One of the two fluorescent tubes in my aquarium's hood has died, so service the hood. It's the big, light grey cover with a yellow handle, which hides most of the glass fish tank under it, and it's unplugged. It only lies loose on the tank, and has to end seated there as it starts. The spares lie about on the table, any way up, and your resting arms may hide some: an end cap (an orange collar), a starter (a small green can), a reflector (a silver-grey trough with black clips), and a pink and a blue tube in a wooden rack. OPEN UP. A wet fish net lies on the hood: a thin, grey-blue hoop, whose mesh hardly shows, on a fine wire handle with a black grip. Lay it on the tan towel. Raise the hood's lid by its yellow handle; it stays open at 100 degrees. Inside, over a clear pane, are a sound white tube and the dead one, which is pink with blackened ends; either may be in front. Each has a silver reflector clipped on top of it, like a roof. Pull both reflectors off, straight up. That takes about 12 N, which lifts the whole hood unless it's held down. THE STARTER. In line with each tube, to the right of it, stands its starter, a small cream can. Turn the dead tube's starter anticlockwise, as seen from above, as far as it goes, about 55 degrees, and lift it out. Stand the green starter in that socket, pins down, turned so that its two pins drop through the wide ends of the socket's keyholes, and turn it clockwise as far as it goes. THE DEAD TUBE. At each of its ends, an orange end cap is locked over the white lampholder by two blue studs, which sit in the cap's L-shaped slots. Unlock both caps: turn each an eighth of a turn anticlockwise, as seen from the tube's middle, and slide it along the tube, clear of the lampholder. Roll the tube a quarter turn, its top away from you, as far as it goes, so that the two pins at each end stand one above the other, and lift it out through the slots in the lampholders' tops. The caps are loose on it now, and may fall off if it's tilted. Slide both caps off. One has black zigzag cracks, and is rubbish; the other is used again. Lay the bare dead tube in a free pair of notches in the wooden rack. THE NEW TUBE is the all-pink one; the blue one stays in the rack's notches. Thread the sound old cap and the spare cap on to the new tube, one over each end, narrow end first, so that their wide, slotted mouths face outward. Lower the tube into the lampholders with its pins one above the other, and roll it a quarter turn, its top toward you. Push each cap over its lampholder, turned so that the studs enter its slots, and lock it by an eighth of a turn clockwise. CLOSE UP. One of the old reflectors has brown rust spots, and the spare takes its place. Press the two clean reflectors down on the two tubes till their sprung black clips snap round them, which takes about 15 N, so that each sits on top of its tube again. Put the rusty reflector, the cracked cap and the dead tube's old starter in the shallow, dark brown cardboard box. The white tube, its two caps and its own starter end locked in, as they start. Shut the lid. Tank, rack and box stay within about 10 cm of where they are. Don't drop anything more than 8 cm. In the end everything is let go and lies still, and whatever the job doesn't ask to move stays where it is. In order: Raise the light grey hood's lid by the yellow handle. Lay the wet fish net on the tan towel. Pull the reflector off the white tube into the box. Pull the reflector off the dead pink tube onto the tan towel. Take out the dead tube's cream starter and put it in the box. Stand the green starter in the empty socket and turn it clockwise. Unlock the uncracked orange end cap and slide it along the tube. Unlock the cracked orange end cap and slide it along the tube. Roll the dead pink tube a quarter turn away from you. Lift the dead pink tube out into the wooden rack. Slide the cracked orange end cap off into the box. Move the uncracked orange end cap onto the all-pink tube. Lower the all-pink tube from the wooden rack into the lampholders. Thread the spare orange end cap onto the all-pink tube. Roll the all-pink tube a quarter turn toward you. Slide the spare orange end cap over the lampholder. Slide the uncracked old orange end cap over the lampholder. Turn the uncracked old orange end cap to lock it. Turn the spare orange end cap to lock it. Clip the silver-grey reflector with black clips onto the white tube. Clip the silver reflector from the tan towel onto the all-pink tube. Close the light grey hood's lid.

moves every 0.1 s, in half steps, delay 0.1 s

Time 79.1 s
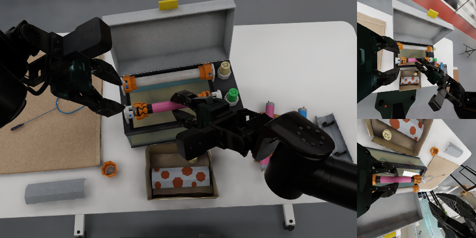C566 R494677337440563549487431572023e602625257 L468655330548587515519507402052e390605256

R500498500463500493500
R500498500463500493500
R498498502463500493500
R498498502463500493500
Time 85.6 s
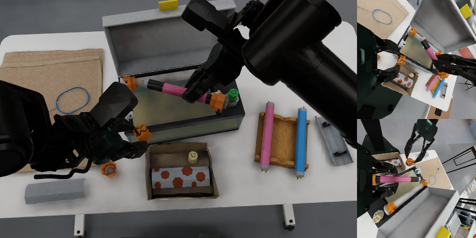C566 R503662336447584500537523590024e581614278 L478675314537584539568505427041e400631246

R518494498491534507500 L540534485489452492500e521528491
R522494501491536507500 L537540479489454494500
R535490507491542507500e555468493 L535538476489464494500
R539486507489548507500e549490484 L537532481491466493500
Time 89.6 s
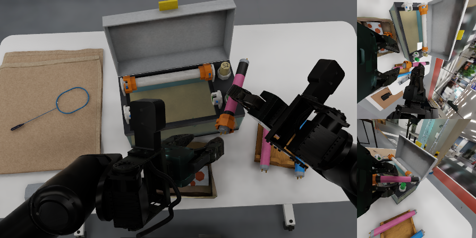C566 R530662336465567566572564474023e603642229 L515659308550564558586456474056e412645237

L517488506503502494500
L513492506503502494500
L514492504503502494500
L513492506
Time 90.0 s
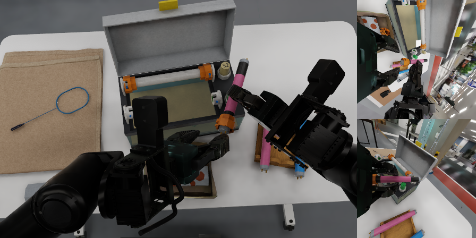C566 R530662336465567566572564474023e603642229 L518657310554560559584454471056e413646237

L514494504503500496500
L510494503
L504500499
hold
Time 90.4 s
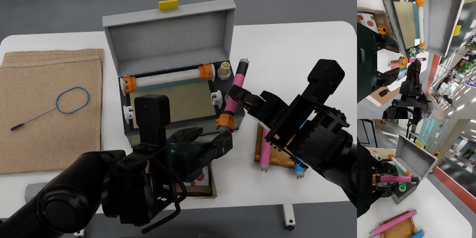C566 R530662336465567566572564474024e603642229 L519656311554559560583453471056e415646238

hold
L520516513499500510500
L541534528499498522500
L536520521500500514500
L526510514
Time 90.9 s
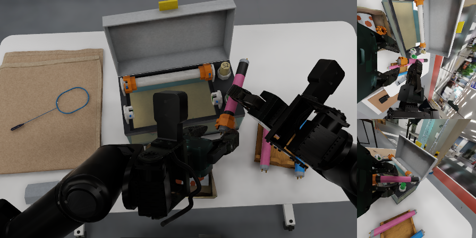C566 R530662336465567566572564474024e603642229 L524661314548564560587461472056e421647242

L516518518500500502500
L512516514
L507506505
L504500503500500502495
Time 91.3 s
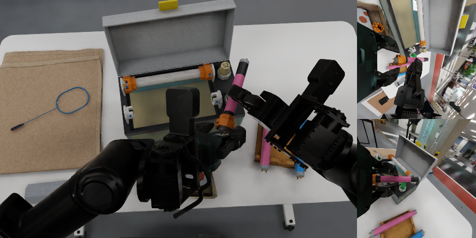C566 R530662336465567566572564474024e603642229 L526663316547565560588461472056e424647244

L502500500500500502495
L502498500500500500490
L500500500500500500490
L500500500500500500490
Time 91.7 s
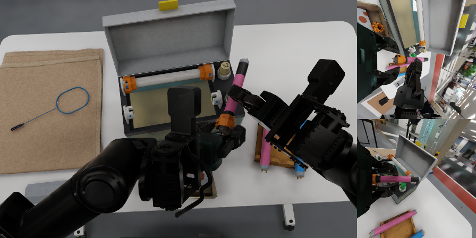C566 R530662336465567566572564474024e603642229 L526663317547565560588462472047e424647245

L500500500500500500490
L500500500500500500490
L500500500500500500490
L500500500500500500495
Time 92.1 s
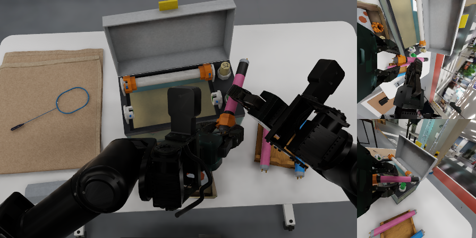C566 R530662336465567566572564474024e603642229 L526663317547565560588462472042e424647245

L500500500500500500495
L494500481500500500495
L489498462500500500505
L484498451
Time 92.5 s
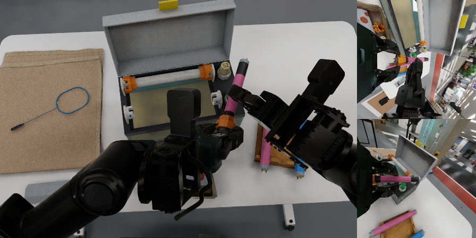C566 R530662336465567566572564474024e603642229 L525663313547565560588462472042e423648243

L484500451
L484500451
L484500451
R530500500497498492500 L490500470
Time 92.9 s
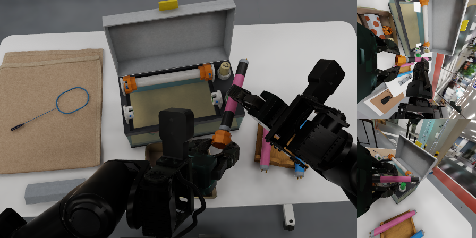C566 R530662336465567566572564474024e605641229 L522662304547565560588462472042e420649238

R560502502496496483500 L496502487
R572500506498498482500
R571508499497496479500
R572516491493494475500
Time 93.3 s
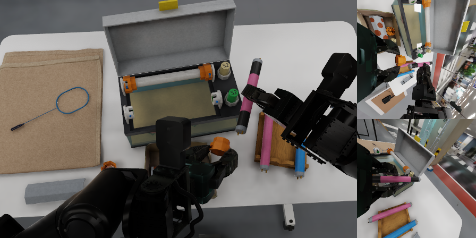C566 R542663335471572563580554475024e610635229 L522663302547565560588462472042e418649236

R563514494495496477500
R556520487497496477500
R557534479494496473500
R543528482495496479500
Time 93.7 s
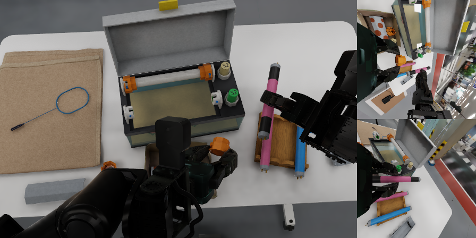C566 R554667333483578560589538475024e616630229 L522663302547565560588462472042e418649236

R537532481495496479500
R548542476494494473500
R535534478495494479500
R533542482494496481500
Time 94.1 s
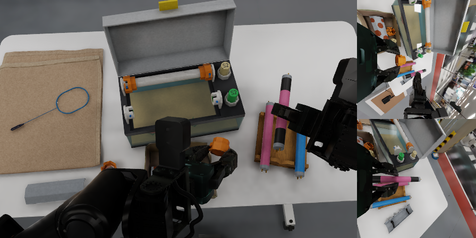C566 R562673330493582557594524477024e618627228 L522663302547565560588462472042e418649236

R535556480495496477500
R529550482494496481500
R518548486496496487500 Le493494507
R515548494496498487500 Le493494507
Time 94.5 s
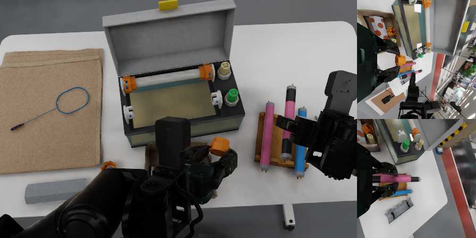C566 R568682327502583555597512479024e619626227 L522663302547565560588461473042e418649236

R510548489495498489500
R505528495497498494500
R504524497499498496500
R503524496499498496500
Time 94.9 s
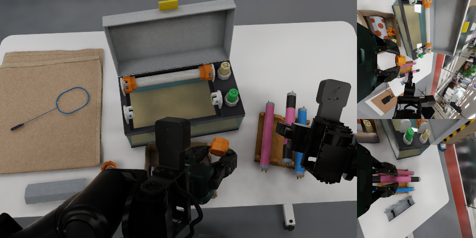C566 R569689326506584554598506480024e618628227 L522663302547565560588462473042e417648236

R503526494497500496500
R503522496
R502518498499498496500
R502516498
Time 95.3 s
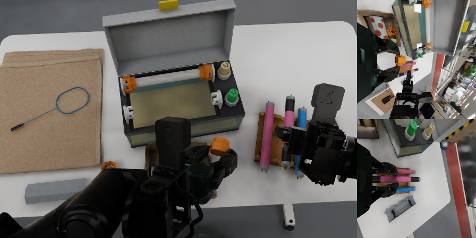C566 R570693326508584553598503480024e616629228 L522663302547565560588462472042e417648236

R500518498499498496500
R503518496
R501512496
R502504498
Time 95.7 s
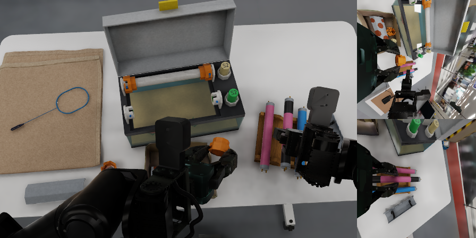C566 R570695326510584553598501481024e616630227 L522663302547565560588462472042e416648236

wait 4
R502520498500500498500 L473500502
R504538497502500498500 L447500505
R501544494 L430502509
R503540494500500498500 L430502507
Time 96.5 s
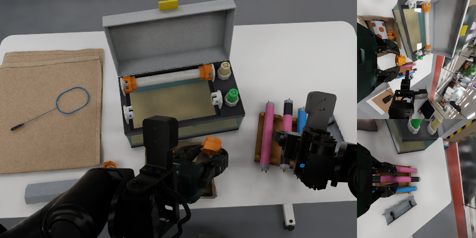C566 R571701325510584554598500481024e615631227 L514662303548565559588461472042e409645234

R500528498 L430502507
R499524496 L430504507
R500514498 L430504507
R500508498 L428504507
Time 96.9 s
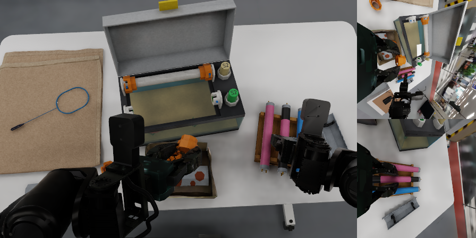C566 R571705325511583554598500481024e614633226 L501662304548565559588461472042e397637229

R500504500500502500514 L428504507
R500504500500500500510 L429504505
R500502498500500500507 L455504502
L482504502
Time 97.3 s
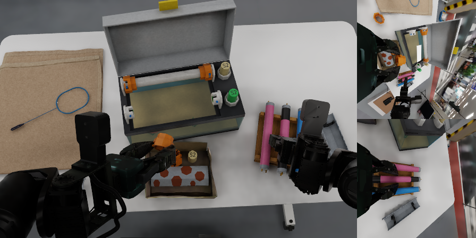C566 R571706325511583554598500481031e614633226 L489663305547565560588462472042e388630224

hold
hold
R495474491499500496500
R490444487499500490500
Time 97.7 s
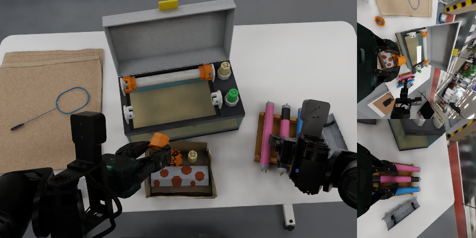C566 R571705324512584553598498480031e614633226 L489663305547565560588462472042e387628223

R489448494501498492500
R478474501500498484500
R472496498498500471500
R452504498496498471500
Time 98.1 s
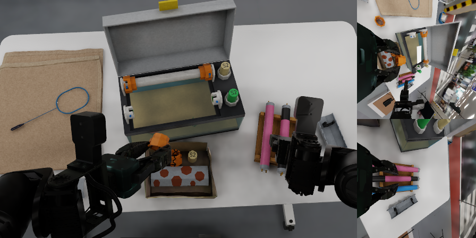C566 R568699322524582552597484480032e610635229 L489663305547565560588462472042e387628223

R458506498496500469500
R466506501499496474500
R474508499500496488500
R494500497497502494500e332600431
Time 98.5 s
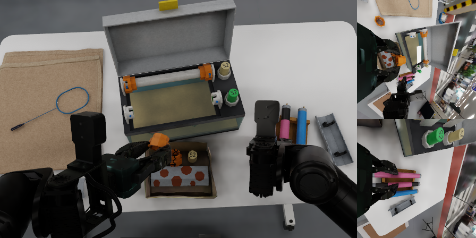C566 R561700322536577553593468482032e594645233 L489663305547565560588462472042e387628223

R491502495494504487500e292606428
R496514481490512485500e316574445
R505518478491510491500e408526478
R495506493497504494500
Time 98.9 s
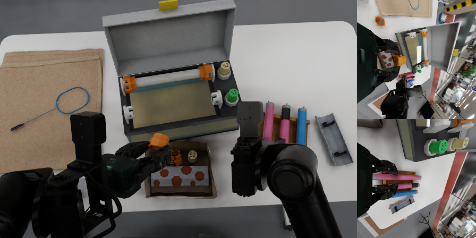C566 R558701321544575550590459482032e570656226 L489663305547565560588462472042e387628223

R496500499497502490500
R484504498498500488500
R486502500498500488500
R484502500498500488500
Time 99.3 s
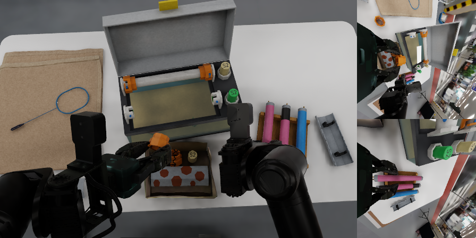C566 R557701321551571548585451482032e563657226 L489663305547565560588462472042e387628223

R488500500499500494500
R494500501
hold
R502496502
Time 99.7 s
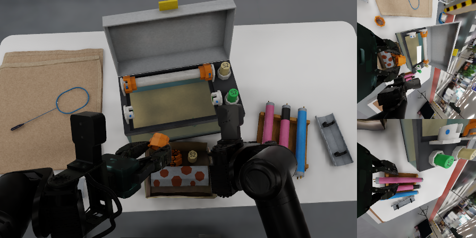C566 R555702320553570548584449483032e560657226 L489663305547565560588462472042e387628223

R502496502
R502498502
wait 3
R513508512504498499500
R525520522506498499500
R524522517
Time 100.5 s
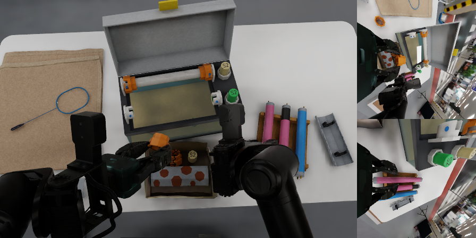C566 R558703323553569550584449482032e562657226 L489663305547565560588462472042e387628223

R513516510
R505508505
R504506503
R500504502500498500494
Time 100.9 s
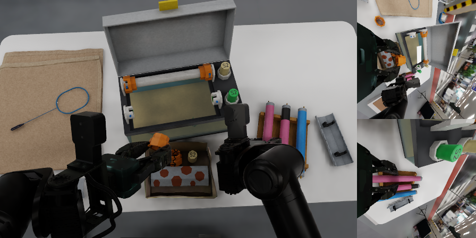C566 R560705324553569550584449482032e565657227 L489663305547565560588462472042e387628223

R500502500500498500494
R500500500500500500487
R498500500500500500487
R498502500500500500487
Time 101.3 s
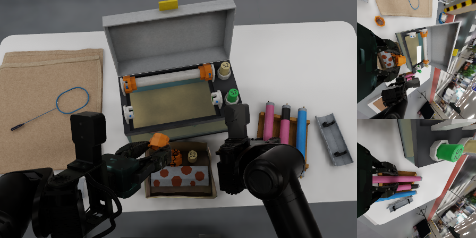C566 R560705324553569550584449482024e566657227 L489663305547565560588462472042e387628223

R500502500500500500487
R500500500500500500494
R500500500500500500494
R498500500502500516494
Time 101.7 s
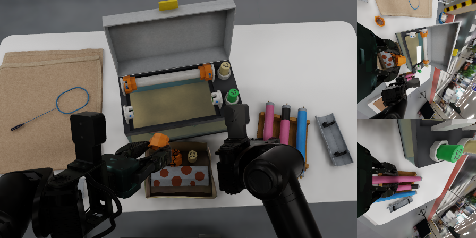C566 R560705324553569550584449482023e567657226 L489663305547565560588462472042e387628223

R498502500506500531504
R502500500509500538500
R500500498507500539500
R501500496507500539500
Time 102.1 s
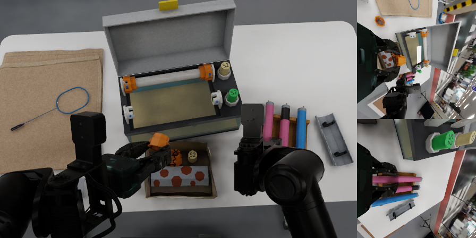C566 R559705325534577554594472481023e573656222 L489663305547565560588462472042e387628223

R502498498509502540500
R503500496507502535500e557488467
R503500496506500533500e554484471
R502500498503500521500
